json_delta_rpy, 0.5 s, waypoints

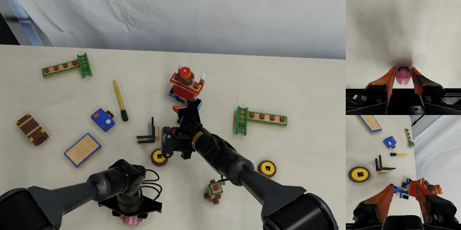R 404 -33 142, 68 46 -57, 67 -5 74, 56. L 166 78 24, -19 1 -98, -5 -100 0, 40. Camera -17 -42 989, 46 2 -89, 4 -100 0

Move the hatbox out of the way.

{"right": {"position": {"x": 6.1, "y": -20.4, "z": 4.3}, "rotation": {"roll": 18.0, "pitch": 7.6, "yaw": -13.6}, "grip": 0.57}, "left": {"position": {"x": -17.8, "y": -1.6, "z": 44.2}, "rotation": {"roll": -0.4, "pitch": -0.3, "yaw": -0.1}, "grip": 0.00}}
